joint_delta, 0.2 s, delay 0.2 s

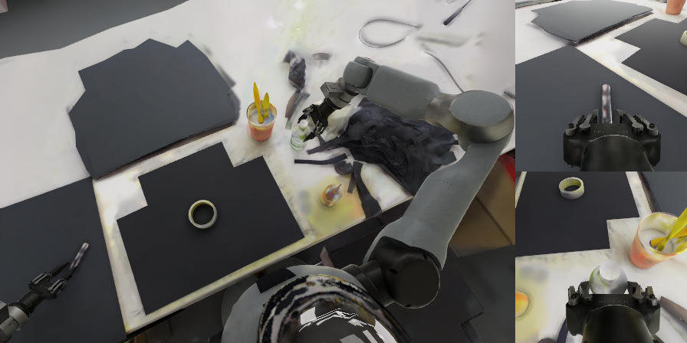R joints -138 -32 72 75 52 4 -62, 496 -329 126, 4 52 -85, 100 -9 -1, 66. L joints 13 -7 76 -49 -78 -28 61, 411 594 29, 54 -54 -64, -71 -71 0, 33. Camera 99 31 1056, 33 -15 -93, -42 -91 0

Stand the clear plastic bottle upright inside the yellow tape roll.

R536499510604506418548460 L472542483460532522510506
